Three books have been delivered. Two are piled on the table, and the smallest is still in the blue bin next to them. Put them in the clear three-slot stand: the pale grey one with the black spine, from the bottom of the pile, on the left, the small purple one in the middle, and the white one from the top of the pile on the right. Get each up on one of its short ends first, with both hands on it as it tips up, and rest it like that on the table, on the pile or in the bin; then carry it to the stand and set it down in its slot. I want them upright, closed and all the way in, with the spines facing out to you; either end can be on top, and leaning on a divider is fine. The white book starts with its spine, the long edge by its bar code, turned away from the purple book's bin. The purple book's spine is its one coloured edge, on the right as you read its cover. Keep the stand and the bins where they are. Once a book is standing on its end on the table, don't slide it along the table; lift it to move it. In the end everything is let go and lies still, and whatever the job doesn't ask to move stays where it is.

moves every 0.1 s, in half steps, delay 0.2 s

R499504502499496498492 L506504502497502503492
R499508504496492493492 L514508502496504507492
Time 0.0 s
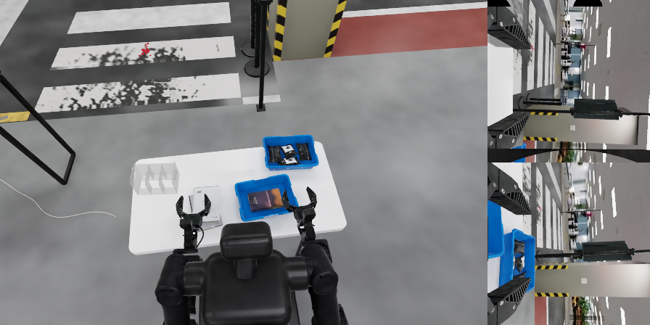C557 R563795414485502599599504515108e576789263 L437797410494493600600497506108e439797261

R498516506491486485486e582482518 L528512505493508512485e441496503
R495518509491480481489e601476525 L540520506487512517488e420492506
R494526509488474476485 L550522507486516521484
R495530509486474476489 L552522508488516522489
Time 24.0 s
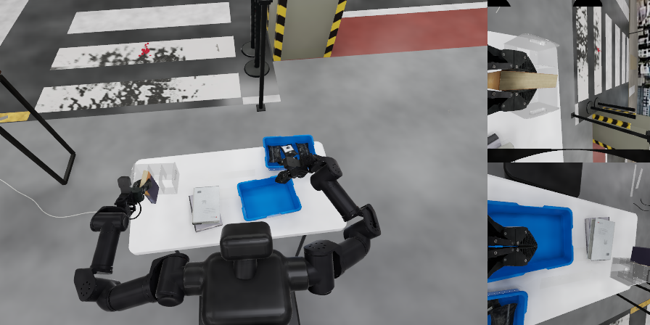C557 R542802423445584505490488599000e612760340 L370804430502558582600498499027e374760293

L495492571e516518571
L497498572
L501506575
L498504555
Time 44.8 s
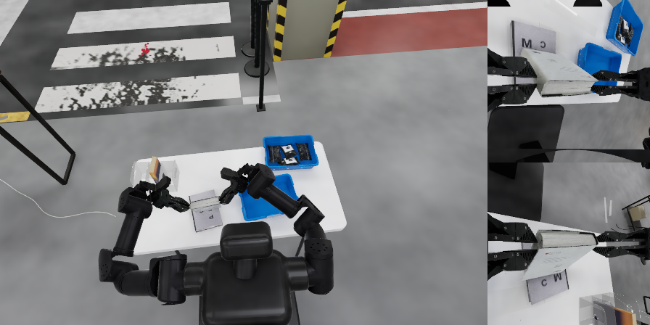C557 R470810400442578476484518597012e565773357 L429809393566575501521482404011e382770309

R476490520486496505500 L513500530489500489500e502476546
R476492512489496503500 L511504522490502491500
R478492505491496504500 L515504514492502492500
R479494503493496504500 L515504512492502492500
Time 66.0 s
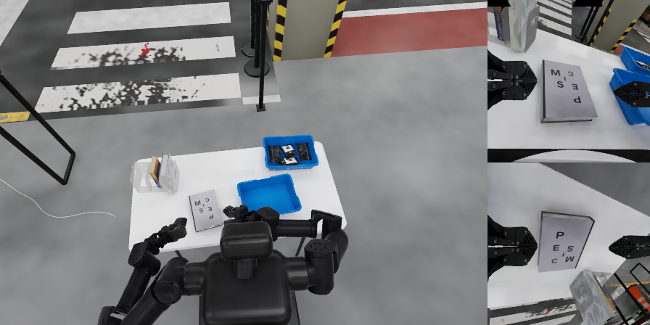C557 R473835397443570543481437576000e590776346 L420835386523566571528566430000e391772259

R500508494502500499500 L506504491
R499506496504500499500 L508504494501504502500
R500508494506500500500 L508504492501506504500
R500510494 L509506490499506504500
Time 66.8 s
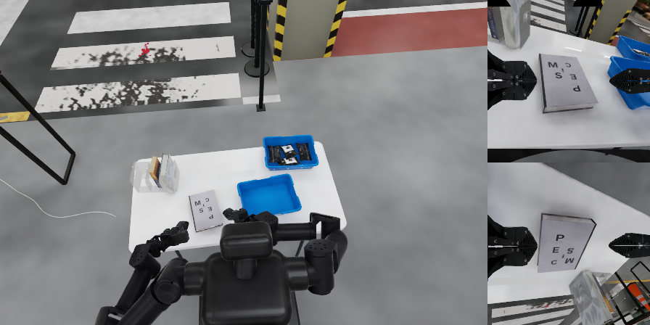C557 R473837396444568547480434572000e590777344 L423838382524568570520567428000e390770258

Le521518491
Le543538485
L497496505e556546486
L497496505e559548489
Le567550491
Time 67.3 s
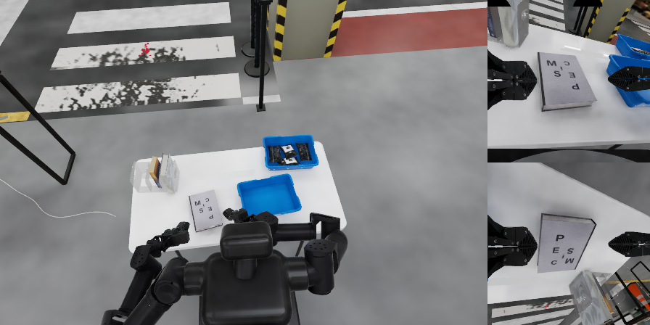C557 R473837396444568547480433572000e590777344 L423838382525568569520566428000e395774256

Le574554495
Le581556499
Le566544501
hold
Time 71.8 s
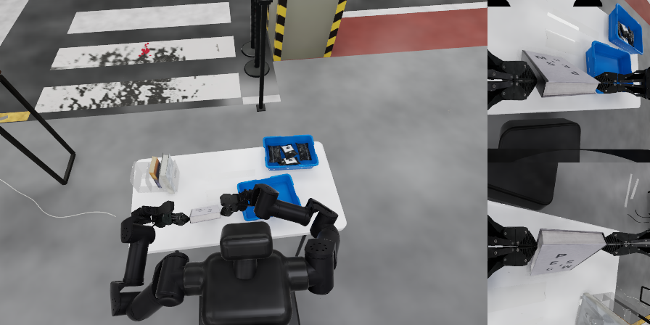C557 R471822390444583497483493598000e580772354 L428820381558579520522509403000e392784286

R466470551467496506500 L504492555470504482500
R473476532480496507500 L511494538481502487500
R475482524484498506500 L513496530485500488500e489470555
R474486518482496506500 L511498528483502487500e489466555
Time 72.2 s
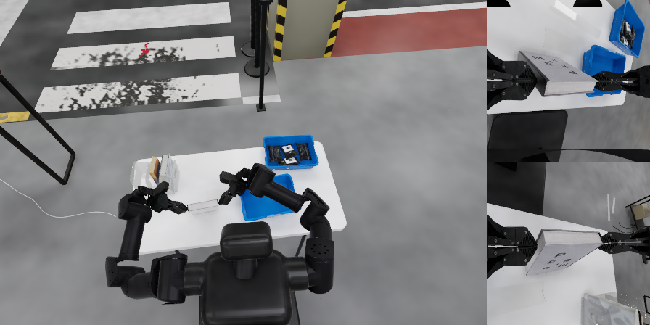C557 R468819402442579478483515597000e570766361 L425817393566575504521486403000e387777307

R471486517484496506500 L507502527484502491500
R476488512486498505500 L511502522488502491500
R480488507489498503500 L514500518492502492500
R479488503491496504500 L515500514491502494500e498478531
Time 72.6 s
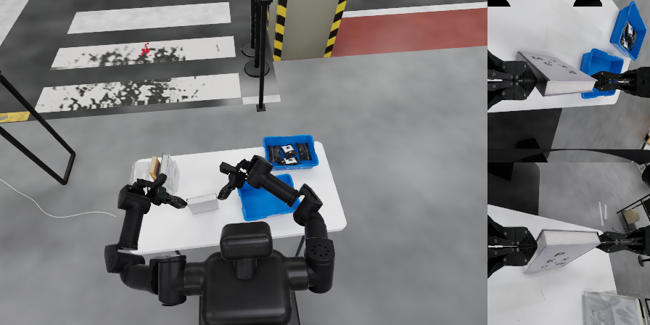C557 R467818408441575469484526595000e563762365 L424817398571571497521474406000e386772317

R481490503491496504500 L515502512491502494500e494474530
R477490500490496506500 L512504509493504494500
R479490501490496506500e472474511 L513504512493502494500
R481490501493496504500e477474510 L515502512493502494500
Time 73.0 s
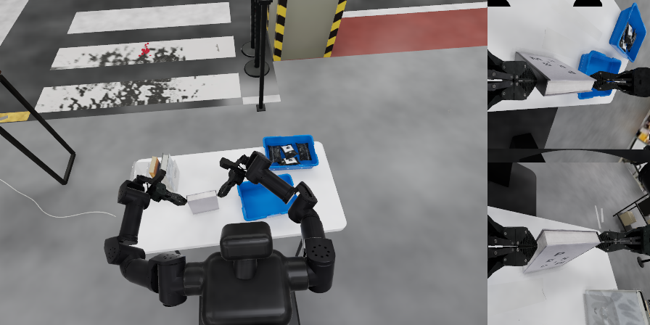C557 R466818411441572465484533593000e558759366 L423816402573568493521468408000e386768323

R484490498 L517500507497502495500e502488517
R482488491 L516500500e495488505
R481488487 L516502496
R483488487 L517502498
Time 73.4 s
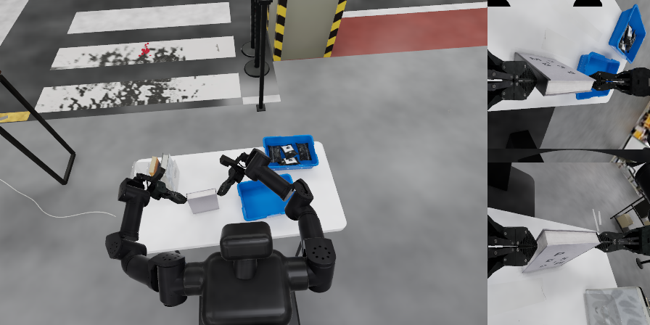C557 R466818413441571462484536592000e554755368 L423817404575566491521465409000e387767327

R483488487 L517500498
R483488487 L517500498
R483488487 L517500498
R482488489 L517500498
R481488493 L516500502
R480488497497496503500 L514500508497504497500
R481488503495496503500 L513498514495504497500
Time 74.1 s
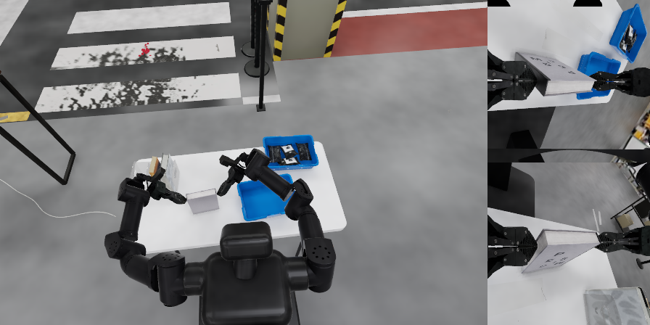C557 R466818413441571462484536592000e554755368 L423817403574566491521464409000e387766327

R483488508495496503500 L510498517495502497500e510482532
R492490508 L505498512499502496514e501480521
R497492503 L497498503501502498508
R508484500 L494484500511500497527
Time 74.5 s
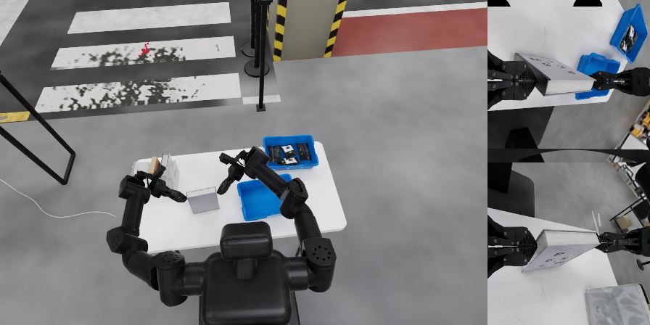C557 R466818415441570460484539591000e549753368 L423817406575565489520461410000e388764331

R520476501 L493470502521500497522
R530468504e544484512 L494458500528498497540
R534462503e549480511 L501454498532498496530e455478443
R540462506 L499454498534498497540e458474441
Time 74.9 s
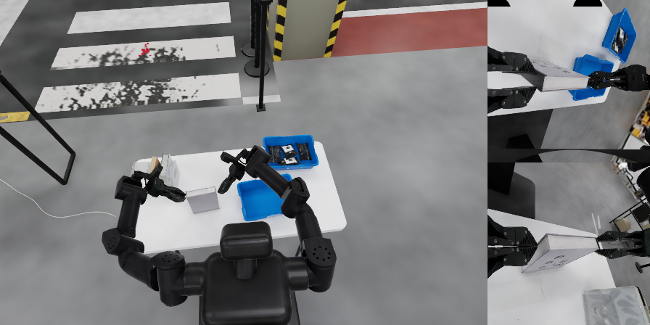C557 R468815415440569458482539590000e551752369 L422812407577564496519471406026e385762328

R536462503 L497458495533498499531
R529468501 L500466494526500497521
R520474501 L500474494519500499509
R510484501 L503490497509500498500
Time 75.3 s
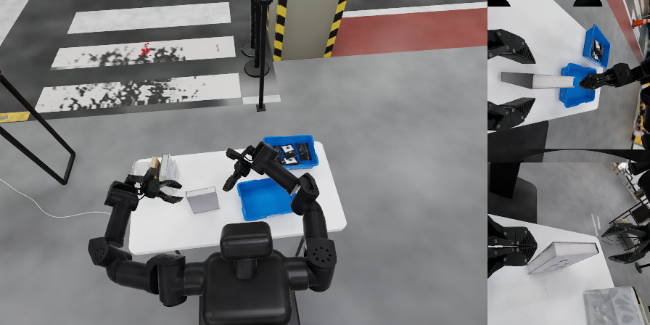C557 R475809415441569459482539590000e560749370 L421802408578561513521495402068e378758317

R504490501 L502500494
R500492500 L501504496
R500494500 L501504498
R499494502 L501504498
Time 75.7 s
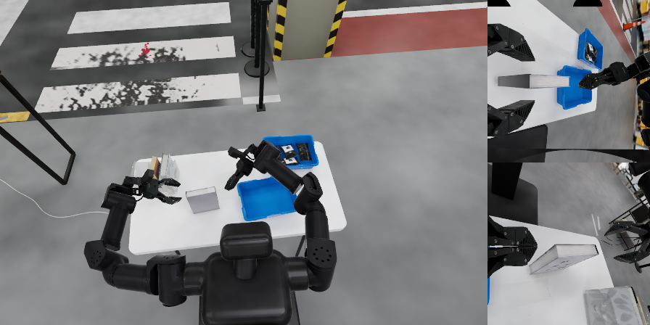C557 R477807415441569459482539590000e563749371 L422799408579559517521501402074e376757314

R499494502
R499496502
hold
hold
hold
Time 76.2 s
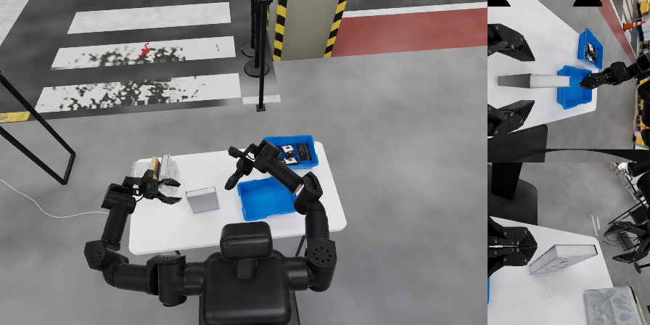C557 R477806415441569459482539590000e563749371 L422799408579559517521500402074e377758314

Le511526497
Le525552498
L501494502e533562499
L499494502e539562502
Le548568507
L498508493e558572509
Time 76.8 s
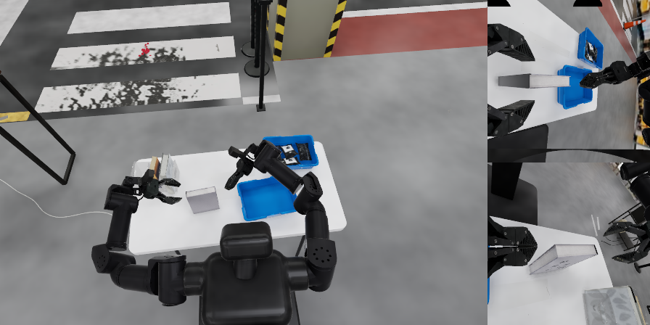C557 R477806415441569459482539590000e563748371 L422799408579559517520501402074e381765315

L493506496e555566511
L492504498498494499500
L493506496
L493508494
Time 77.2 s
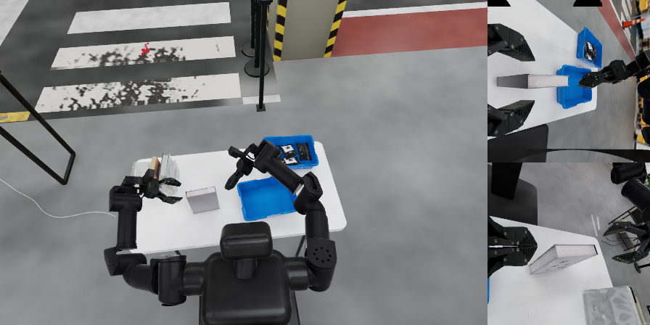C557 R477806415441569459482539590000e563748371 L422799408579559517519502402074e387774317

L497506495
L496504499
hold
hold
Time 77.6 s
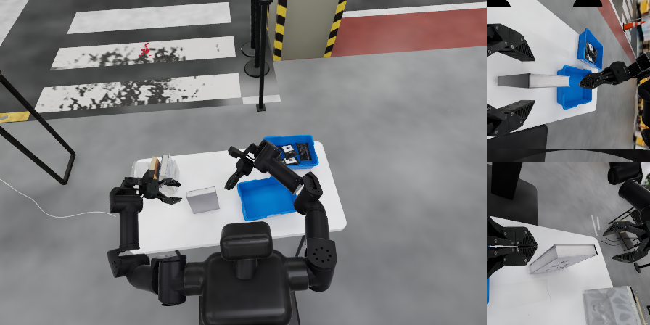C557 R477806415441569459482539590000e563748371 L422799408579559517521501402074e389776316

hold
hold
hold
hold
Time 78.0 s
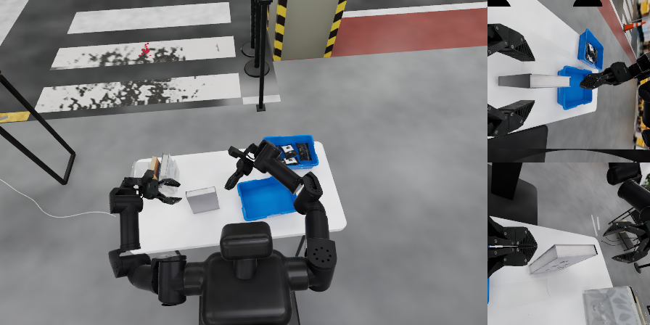C557 R477806415441569459482539590000e563748371 L421799408579559518521501402074e390777317

L514512502498502499500
L528524505
L544536507498504499493
L551542510500506500493e497494503
L543534509500504500494e489486501
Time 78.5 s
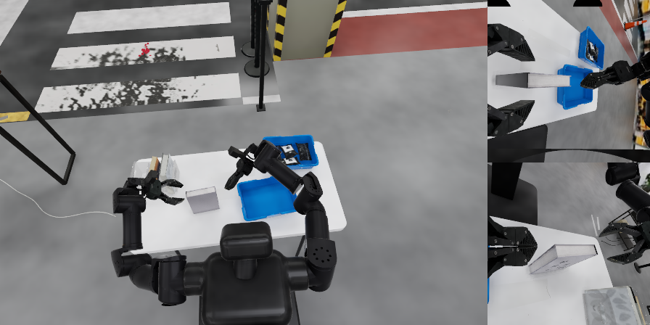C557 R477806415441569459482539590000e563748371 L425803408579559516520500402073e391778317

L538538504498502501489
L547536509500500500490
L544532506500502500493
L536526503e503502503
